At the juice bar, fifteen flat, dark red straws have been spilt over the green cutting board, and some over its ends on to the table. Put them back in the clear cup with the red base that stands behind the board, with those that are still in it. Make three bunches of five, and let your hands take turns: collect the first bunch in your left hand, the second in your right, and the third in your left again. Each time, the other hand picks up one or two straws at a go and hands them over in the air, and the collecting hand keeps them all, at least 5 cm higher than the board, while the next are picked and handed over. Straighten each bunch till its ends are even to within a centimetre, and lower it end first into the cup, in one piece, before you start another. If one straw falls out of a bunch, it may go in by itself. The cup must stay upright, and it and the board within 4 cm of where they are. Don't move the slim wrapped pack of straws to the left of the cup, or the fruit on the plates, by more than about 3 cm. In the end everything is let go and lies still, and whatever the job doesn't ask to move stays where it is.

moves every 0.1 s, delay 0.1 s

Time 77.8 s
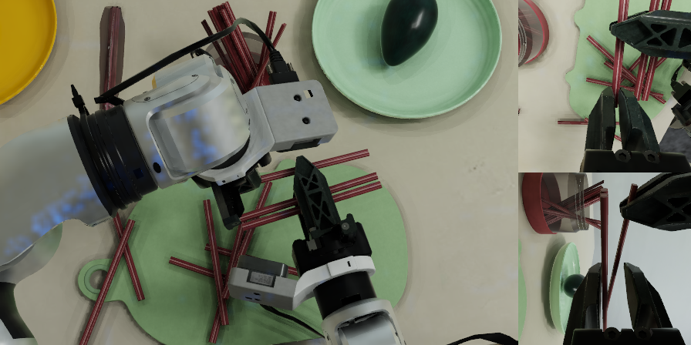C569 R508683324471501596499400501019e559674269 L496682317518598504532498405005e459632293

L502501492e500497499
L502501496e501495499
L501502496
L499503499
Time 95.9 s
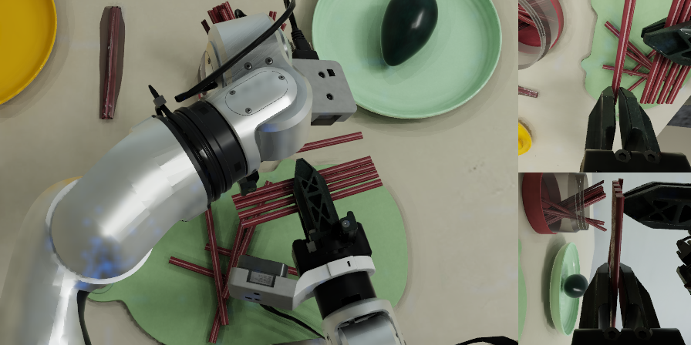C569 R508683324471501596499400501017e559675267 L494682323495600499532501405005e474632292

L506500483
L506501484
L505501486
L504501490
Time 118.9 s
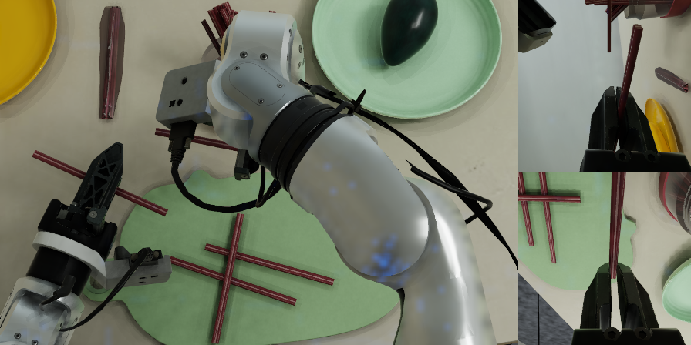C569 R503688327508599494521505598005e520636293 L469684328535503594480598505002e424660265

R500491499500514500496 L543497496
R500494501501506500496 L541497496
R502495502 L534497497
R501495502 L527498499
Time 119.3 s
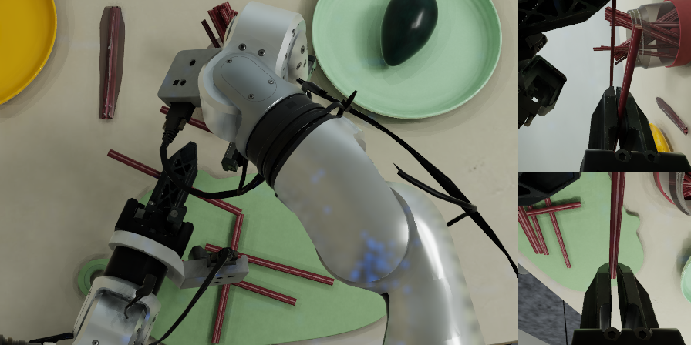C569 R503687326507599491536506593005e518636292 L485684328536503593481598505002e433668273

R500495502 L513498499502499502498e513508503
R500495502 L506498499e504506498
R500497501 L501496499
R500498501 L503494500
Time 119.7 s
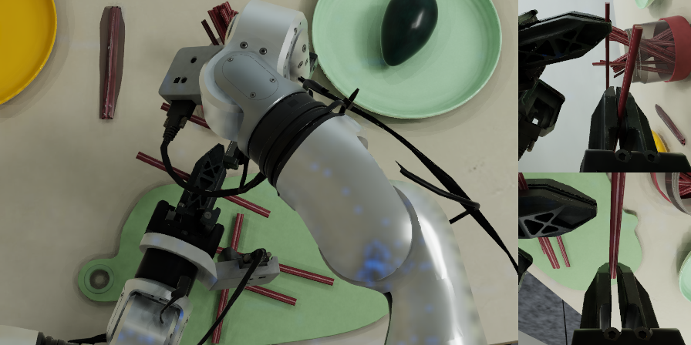C569 R503686326507599492536505593005e518636292 L489685328534504594478598504002e439671276

L503495499
L503496499
L503497498
L502498499
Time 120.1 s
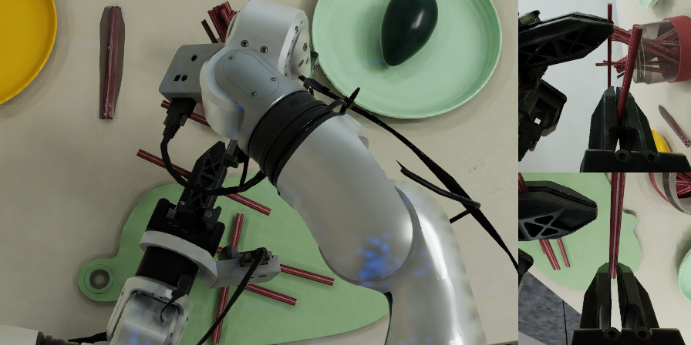C569 R503686326506600493537504593005e518636292 L490684328535502594479598505002e439671276

hold
hold
hold
R500501498500501498496 L500500499500501500517
R500501496500501497496 L500500499500500500517
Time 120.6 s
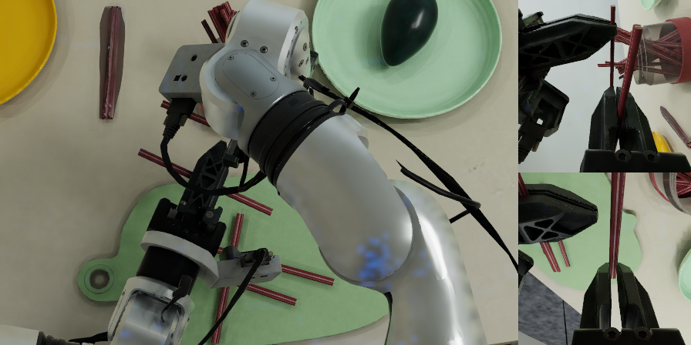C569 R503686326506600493536504593005e518635292 L490684328535502594479598506004e439671276

R497501490500501497496 L501500499500500500512
R495501485
R492501479
R490501477
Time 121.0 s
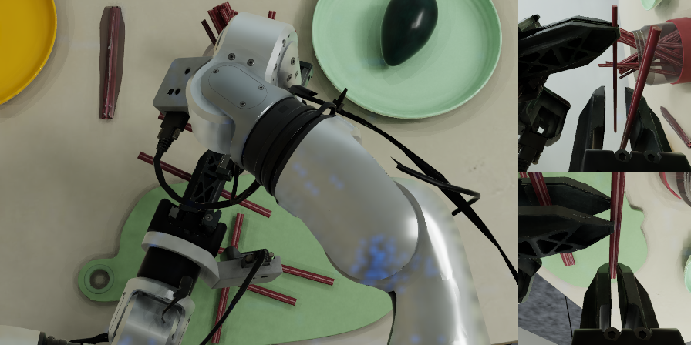C569 R502686323510599493537503593005e519634292 L490684328535502594479598506017e439671276

R489500479
R491500482
R494500490 Le498502496
R497500494e500495499 Le498502496
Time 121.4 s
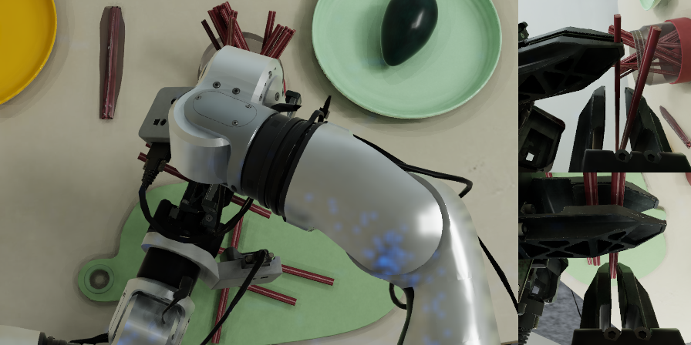C569 R500686317510599493537502593005e521633292 L490684327535502594479598506017e439671275

R498501497e499496499
R498501497 L498499502
L498500502
L498500502
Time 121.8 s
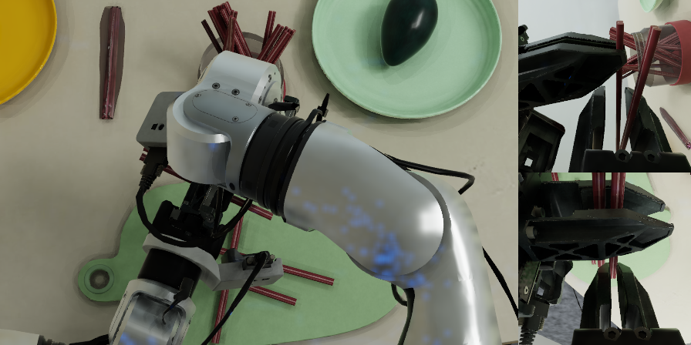C569 R499686316510599493538503593005e521632292 L491684327536502593479598506017e439671275

hold
hold
hold
hold
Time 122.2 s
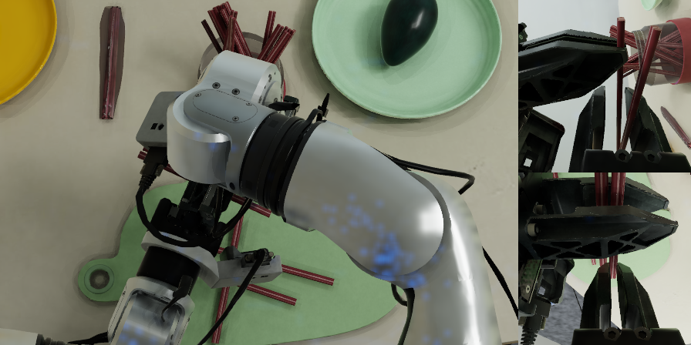C569 R499686316510599493537503593005e521632292 L490684328535502594479598506017e439671275

hold
L500501500500500500489
R500499500 L500500500500500500489
R500499500500500500514 L500500500500500500488
R500499501500500500509 L501499499500501500494
